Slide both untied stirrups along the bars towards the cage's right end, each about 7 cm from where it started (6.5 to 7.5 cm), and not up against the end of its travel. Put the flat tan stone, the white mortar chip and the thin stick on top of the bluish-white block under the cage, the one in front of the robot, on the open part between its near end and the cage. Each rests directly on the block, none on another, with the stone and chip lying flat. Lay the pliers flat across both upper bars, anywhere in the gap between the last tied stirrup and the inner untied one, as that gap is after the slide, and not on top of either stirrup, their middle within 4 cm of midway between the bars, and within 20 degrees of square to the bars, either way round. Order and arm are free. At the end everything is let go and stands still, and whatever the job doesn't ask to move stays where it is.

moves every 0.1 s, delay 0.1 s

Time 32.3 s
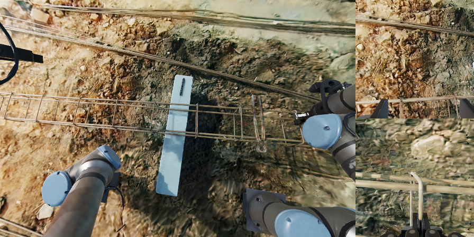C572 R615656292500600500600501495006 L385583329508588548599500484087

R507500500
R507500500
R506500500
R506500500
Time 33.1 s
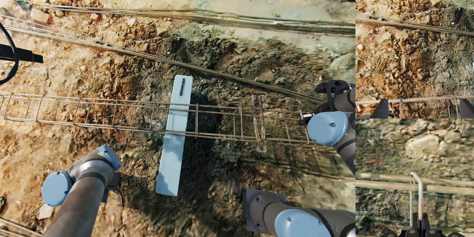C572 R620656291500600500600500495006 L385583329508588548599500484087

R504500500
R504500500
R503500500
R503500500
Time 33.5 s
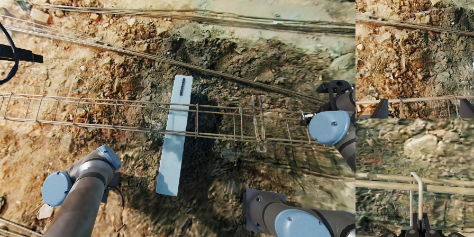C572 R621656291500600500600500495006 L385583329508588548599500484087

R503500500
R504500500
R504500500
R503500500
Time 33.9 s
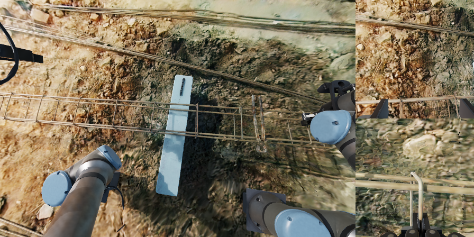C572 R622656291500600500600500495006 L385583329508588548599500484087

R503500500
R503500500
R504500500
R503500501
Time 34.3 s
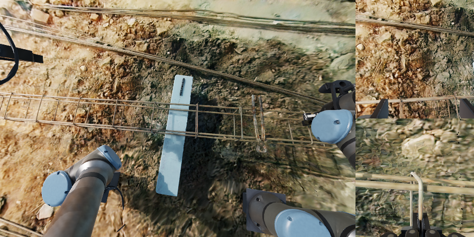C572 R623656291500600500600500495006 L385583329508588548599500484087

hold
hold
R500500500
R500500500
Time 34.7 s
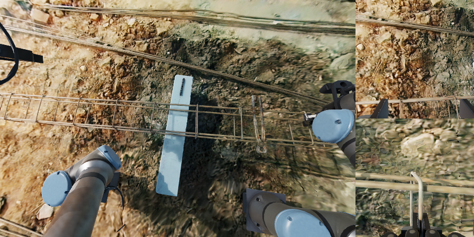C572 R623656290499600500600501495006 L385583329508588548599500484087

R495500501
R495500500
R496500500
hold
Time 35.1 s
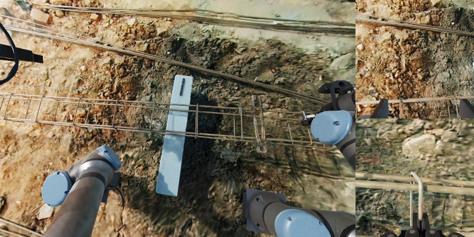C572 R622656291500600500600500495006 L385583329508588548599500484087

hold
R500500500499500500537
R500500500499500500537
R500499500500500500537
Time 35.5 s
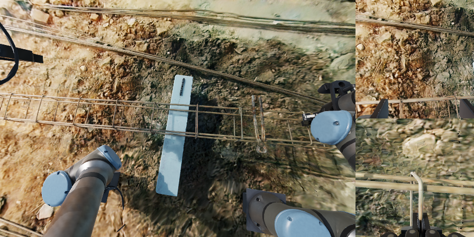C572 R622656291500600500600500495012 L385583329508588548599500484087

R500499501501500500525
R500493500500500500512
R500488500
R500483500
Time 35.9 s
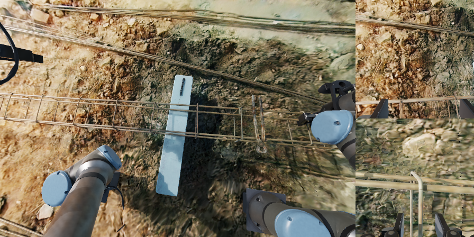C572 R622655290500600500600500495042 L385583329508588548599500484087

R500483501
R500483501
R500482501
R500485500
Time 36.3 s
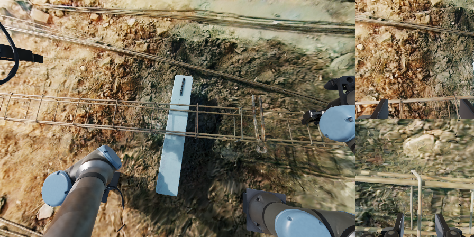C572 R622649291500600499600500495042 L385583329508588548599500484087

R500491500
R500497501
hold
hold
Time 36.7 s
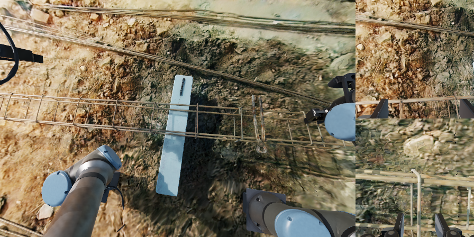C572 R622647291500600499600500495042 L385583329508588548599500484087

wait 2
R517499502
R557498501
R595498496
R591500491
R549501492
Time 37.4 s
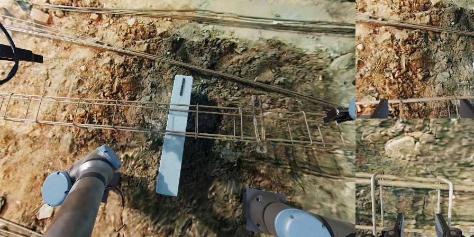C572 R644646290500600500600500495042 L385583329508588548599500484087

R513501497
hold
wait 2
R500511500
R499531500
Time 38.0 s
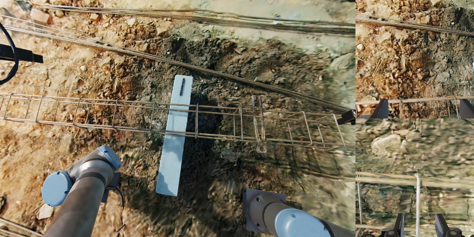C572 R651646288500600500600500495042 L385583329508588548599500484087

R499540499
R499526499
R500508499
hold
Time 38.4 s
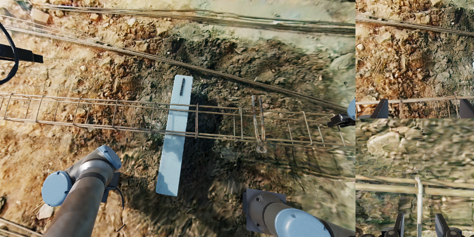C572 R651656288500600500600500495042 L385583329508588548599500484087

hold
hold
R500500500500500500467
R500500500500500500467
R500500500500500500468
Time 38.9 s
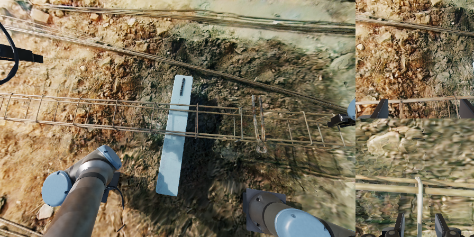C572 R651656288500600500600500495034 L385583329508588548599500484087

R500500500500500500483
hold
hold
hold
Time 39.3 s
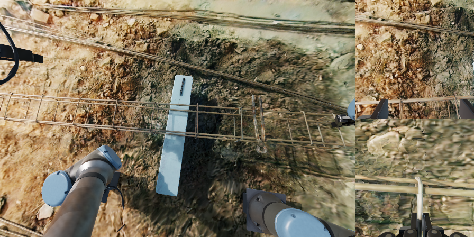C572 R651656288500600500600500495009 L385583329508588548599500484087

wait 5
R506500499
R512500499
R517500499
R516500499
R511500500
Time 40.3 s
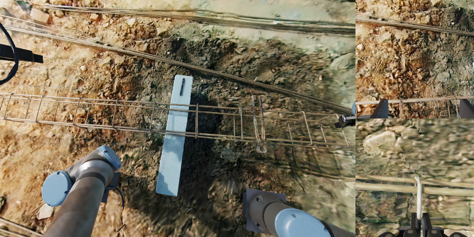C572 R655657288499600500600501495009 L385583329508588548599500484087

R510500500
R510500500
R513499499
R511499500
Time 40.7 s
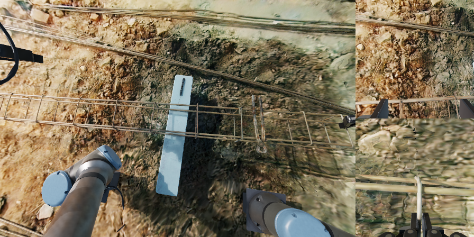C572 R659657287499600500600501495009 L385583329508588548599500484087

R510499500
R509500500
R508500500
R507500500
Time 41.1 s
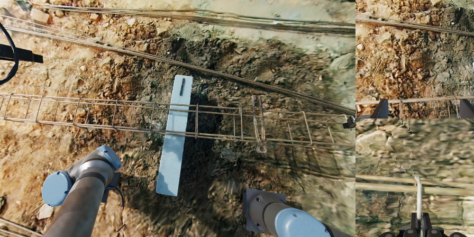C572 R662656287499600500600501495009 L385583329508588548599500484087

R506500500
R506500500
R506500500
R506499500
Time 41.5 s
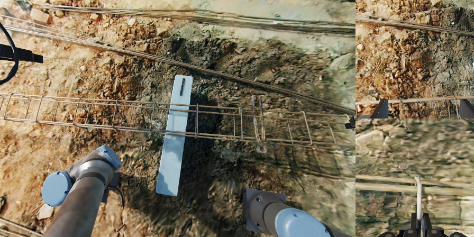C572 R664657287499600500600501495009 L385583329508588548599500484087

R506499500
R505500500
R504500500
R504500500
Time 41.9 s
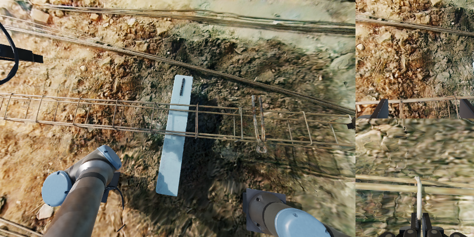C572 R666657286499600500600501495009 L385583329508588548599500484087

R504499501
R504500500
R503500500
R503500500
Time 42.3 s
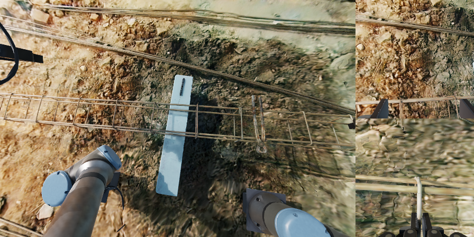C572 R667657286499600500600501495009 L385583329508588548599500484087

R503499501
R504499501
R504500500
R504500500
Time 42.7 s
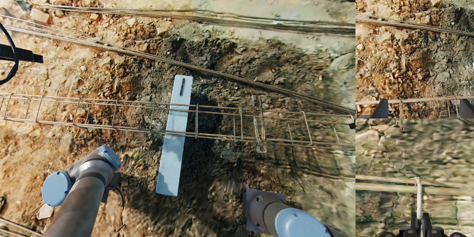C572 R668656286499600500600501495009 L385583329508588548599500484087

R503500500
R503499501
hold
hold
